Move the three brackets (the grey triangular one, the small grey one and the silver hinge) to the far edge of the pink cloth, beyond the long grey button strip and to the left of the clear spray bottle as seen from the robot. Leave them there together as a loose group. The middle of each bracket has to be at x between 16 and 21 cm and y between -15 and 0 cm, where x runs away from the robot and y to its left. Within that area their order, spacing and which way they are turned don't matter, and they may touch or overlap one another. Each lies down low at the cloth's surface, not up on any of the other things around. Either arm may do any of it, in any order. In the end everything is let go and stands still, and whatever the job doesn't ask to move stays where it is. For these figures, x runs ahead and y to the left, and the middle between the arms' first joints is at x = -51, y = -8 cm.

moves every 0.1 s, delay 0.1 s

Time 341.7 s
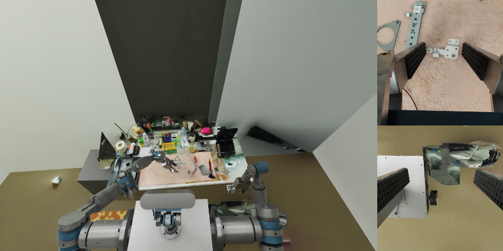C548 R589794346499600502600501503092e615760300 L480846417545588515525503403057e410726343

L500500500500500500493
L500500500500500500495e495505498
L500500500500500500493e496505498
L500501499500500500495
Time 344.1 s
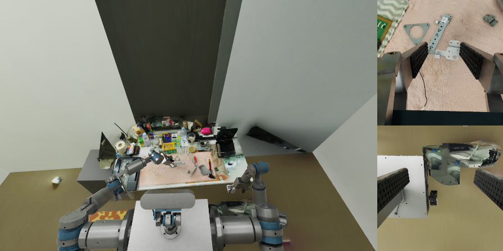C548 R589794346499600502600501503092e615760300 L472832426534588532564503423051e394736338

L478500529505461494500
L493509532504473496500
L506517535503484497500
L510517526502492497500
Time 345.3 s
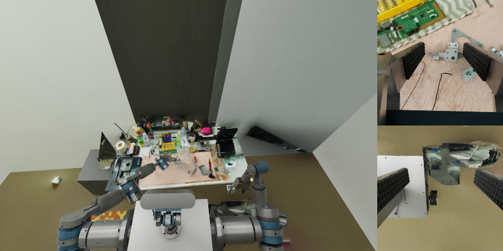C548 R589794346499600502600501503092e614760300 L469843444522583551592500461061e414736336

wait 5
R490505508501501500500 L498489497
R480510516502502499500 L497477494
R468514526504503499492 L488468483
R459518533505503499492e477504513 L482463472499499501500
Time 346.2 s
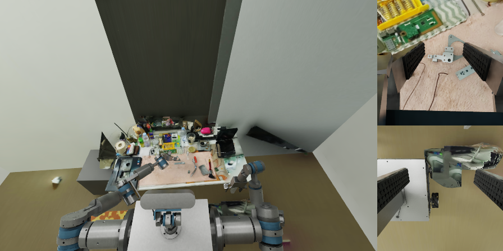C548 R581798353500600505600500500090e609762302 L469832441523583551592499461061e404742333

R456520535504503499488e475503514 L472472463497499502500
R456521536505503499493 L466478458496500503500
R455520537505504499489 L463483456495500503500
R455520536505504499492 L465483458495500502500
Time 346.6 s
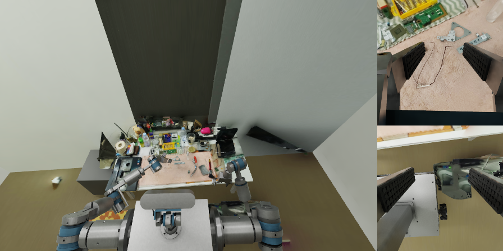C548 R564806366502599511600499495078e598763306 L459822427520586548592500461061e389749326

R454520535505504499489 L472487467496500502500
R455520536505503499493 L480491477e488508487
R455520536505503499489 L490496488e498507490
R455519536505504500493 L497501497
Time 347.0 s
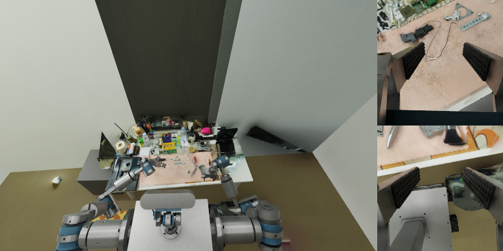C548 R542817382505598519599498488063e582762312 L449817413519588543592500460061e380753320

R455519536505504500490
R455519536506503499493
R455520536505503499489
R455519537505504500493
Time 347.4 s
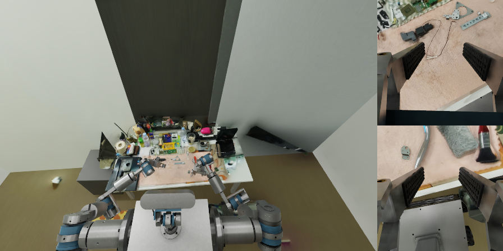C548 R523826397507596526598498482051e566757317 L449817413519588543592500461061e380753319

R458520534505503500491
R460524532505502500494
R477524522503502500495
R492525510
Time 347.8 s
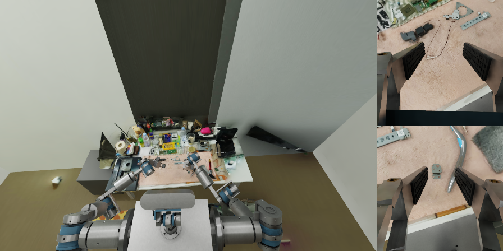C548 R507836410507594532597500477042e554750322 L449817413519588543592500461061e380753319

R498513505
R500503501
hold
hold
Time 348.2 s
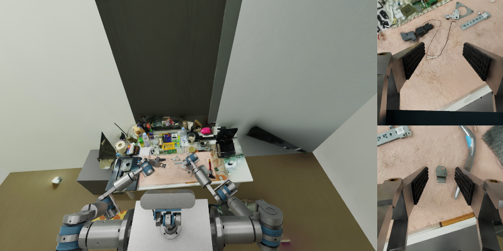C548 R508840411508594532597499477041e551748324 L449817413519588543592500461061e380753319

hold
R499507502501502500500
R499514503501504500500
R499512502
R499507502
R500504501
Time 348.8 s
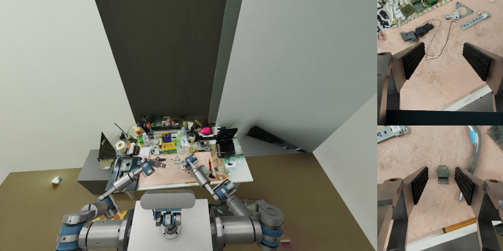C548 R507845411509594532596500473041e550747324 L449817413519588543592500461061e380753319

hold
hold
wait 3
R500500500500500500495
R500500500500500500495
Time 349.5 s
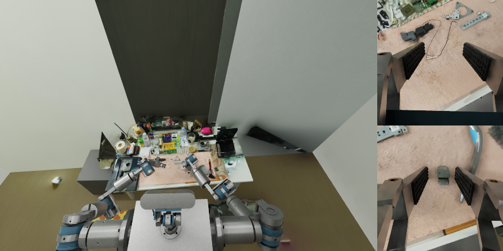C548 R507845412509594532596500473041e549746324 L449817413519588543592500461061e380753319

R500500500500500500493
R500500500500500500493
R500500500500500500493
R500500500500500500493
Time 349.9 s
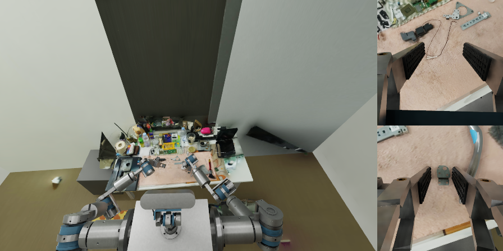C548 R507845412509594532596500473031e549746324 L449817413519588543592500461061e380753319

R500500500500500500493
R500500500500500500493
R500500500500500500493
R500500500500500500493
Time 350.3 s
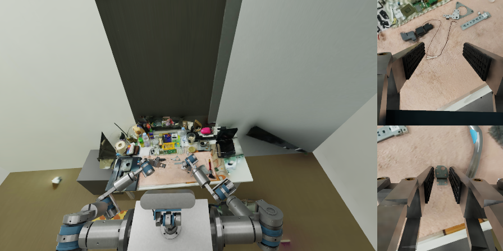C548 R507845412509594532596500473022e549746324 L449817413519588543592500461061e380753319

R500500500500500500493
R500500500500500500495
R500500500500500500495
R500500500500500500506
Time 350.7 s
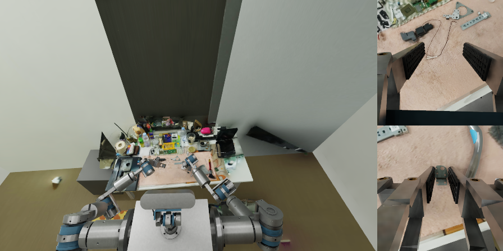C548 R507845412509594532596500473020e549747324 L449817413519588543592500461061e380753319

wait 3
R500495500
R500490500
R501485500
R501481500
R500489500
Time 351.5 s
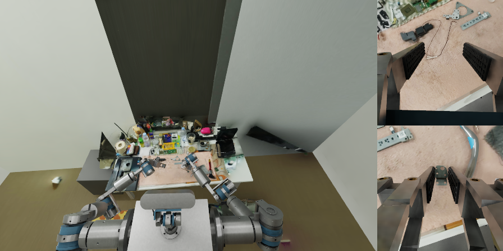C548 R507839412509594533596500473020e550747324 L449817413519588543592500461061e380753319

R500498500
hold
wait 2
R495491507502493500500
R491481516504486501500
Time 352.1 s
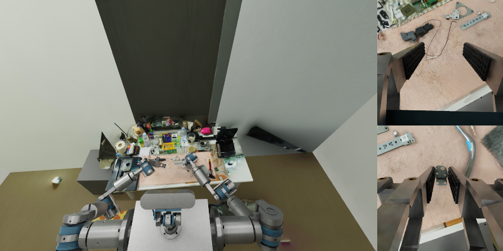C548 R506837413508594534597500476020e551747324 L449817413519588543592500461061e380753319

R485484530509476502500
R479490542513467502500
R478496545515470501500
R480501546515474501500
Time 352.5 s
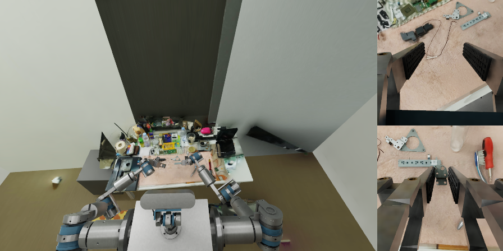C548 R498831427490588547599503516020e558749325 L449817413519588543592500461061e380753319

R484509539510483500500
R488515533506493500500
R491518522502497500500
R495518513
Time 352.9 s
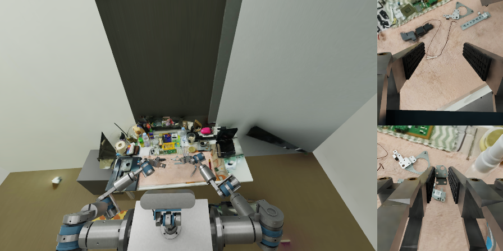C548 R492837442479581554593499538020e556744330 L449817413519588543592500461061e380753319

R498513506
R497506503
R498502502501500500514
R498499501501500500511
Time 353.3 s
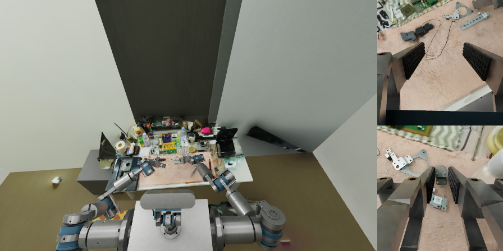C548 R491842444478581554592500538023e548736334 L449817413519588543592500461061e380753319

R500500500500500500508
hold
hold
hold
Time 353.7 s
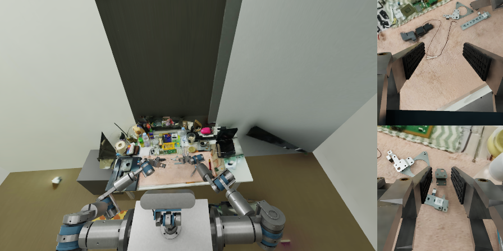C548 R490842445478581555592499538030e549737334 L449817413519588543592500461061e380753319

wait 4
R502487496
R503474491
R513467477498499499500
R520462464496499500500
R524464457493499500500
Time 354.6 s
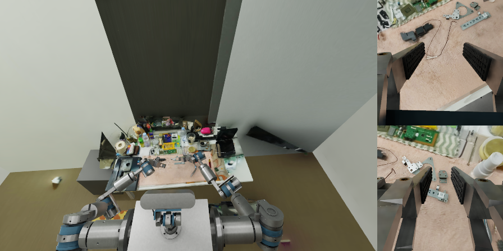C548 R492828438477581553592501539030e561748329 L449817413519588543592500461061e380753319

R530473451490499499500
R525483460491500499500
R516486471493500500500
R509494486496500500500
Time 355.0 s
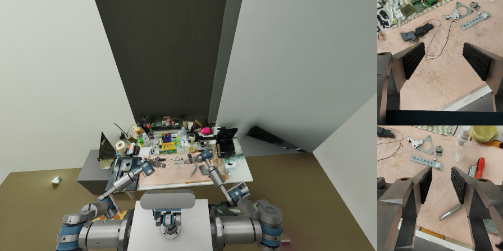C548 R503818421478588543592504540030e572755324 L449817413519588543592500461061e380753319

R503499497
hold
hold
hold
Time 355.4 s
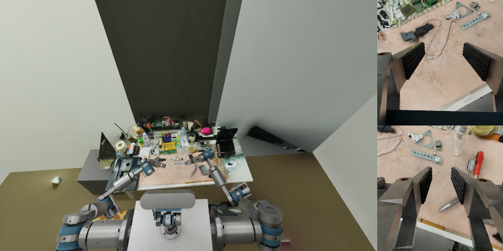C548 R505817419478589541592505539030e574755324 L449817413519588543592500461061e380753319

hold
hold
hold
hold
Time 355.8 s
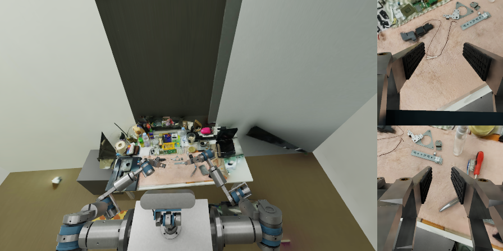C548 R505817419478589541592505539030e574755324 L449817413519588543592500461061e380753319

hold
hold
hold
hold
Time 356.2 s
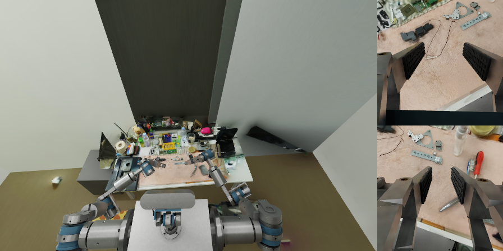C548 R505817419478589541592505539030e574755324 L449817413519588543592500461061e380753319

hold
hold
hold
hold
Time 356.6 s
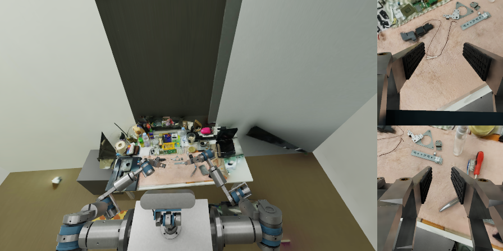C548 R505817419478589541592505539030e574755324 L449817413519588543592500461061e380753319

done
